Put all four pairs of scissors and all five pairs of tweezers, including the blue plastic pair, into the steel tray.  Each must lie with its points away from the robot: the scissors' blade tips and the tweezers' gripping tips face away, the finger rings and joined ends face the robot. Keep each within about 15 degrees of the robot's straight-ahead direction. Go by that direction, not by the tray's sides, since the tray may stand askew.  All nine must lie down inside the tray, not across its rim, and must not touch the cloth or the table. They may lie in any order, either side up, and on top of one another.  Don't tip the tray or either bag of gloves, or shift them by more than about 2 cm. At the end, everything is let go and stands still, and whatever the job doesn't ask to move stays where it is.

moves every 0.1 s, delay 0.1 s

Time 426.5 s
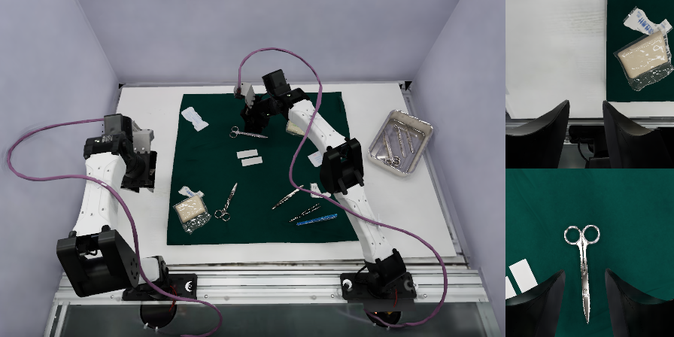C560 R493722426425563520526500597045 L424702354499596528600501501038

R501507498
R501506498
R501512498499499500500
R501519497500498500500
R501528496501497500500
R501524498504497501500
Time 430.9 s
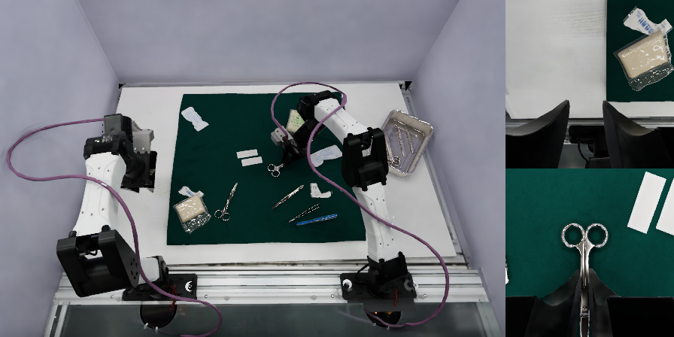C560 R524731390435564459447501585009 L424702354499596528600501501038

R501484494498501502491
R500485496
R499488498
R499493498
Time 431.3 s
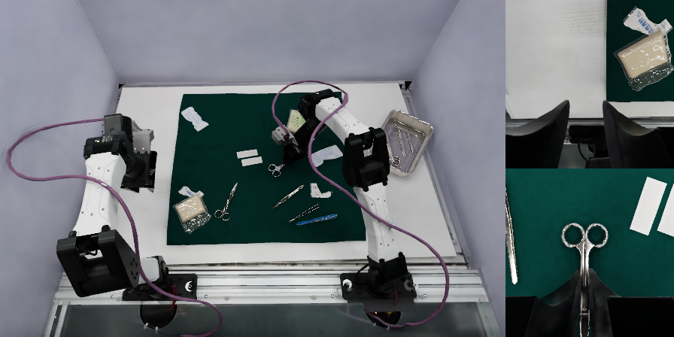C560 R524728389435563458448502585009 L424702354499596528600501501038

R499496498
R499497498
R499497498
R499497498
R499498498
R499498498
R499497498
R499498498
R499498499
R500498498
R499498498
R499503498
R498509497498501502491
R497515497
R496520499
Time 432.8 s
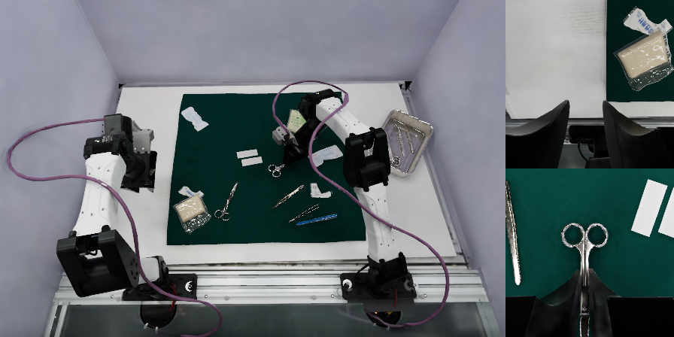C560 R524729388434562458448503585009 L424702354499596528600501501038

R496518502
R496516503
R497512503501501502514
R497510502500501502513
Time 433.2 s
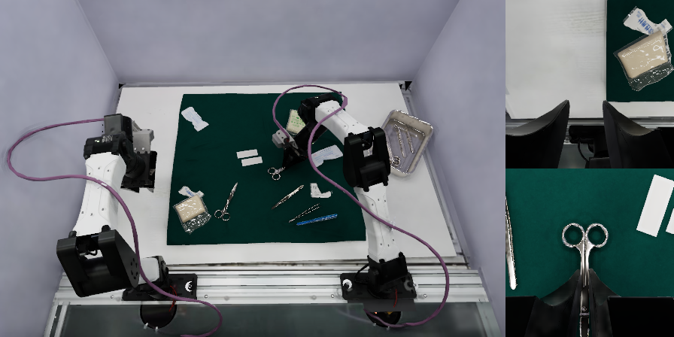C560 R524732388434562458448503585009 L424702354499596528600501501038

R498509501500501501512
R498508501
R498508501
R499507500
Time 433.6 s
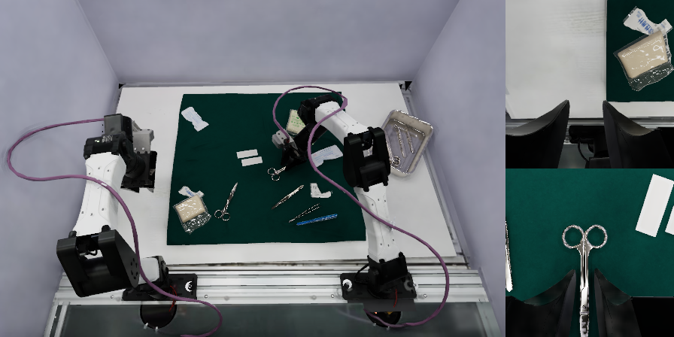C560 R524733388433561458448502586021 L424702354499596528600501501038

R499506501
R499498500
R499490500
R498474501500504500500
R498459501500508499500
